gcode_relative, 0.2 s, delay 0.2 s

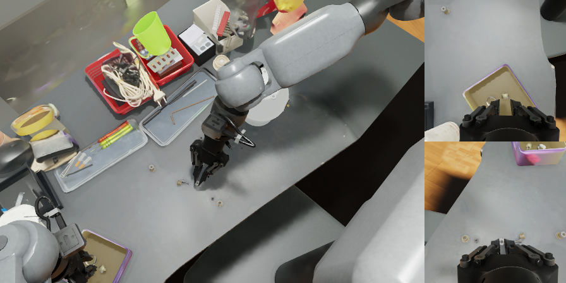R 371 57 39, -7 50 -86, 97 22 5, 11. L 401 353 108, -2 -10 -99, -97 26 0, 21. Camera 169 229 973, 25 -27 -93, -74 -67 0

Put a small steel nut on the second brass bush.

T1 G91 G1 X-22.9 Y-1.2 Z-0.6 A-3.6 B1.9 C-13.2 S0.5
T2 G91 G1 X0.0 Y0.0 Z0.0 A0.0 B0.0 C0.0 S21.1
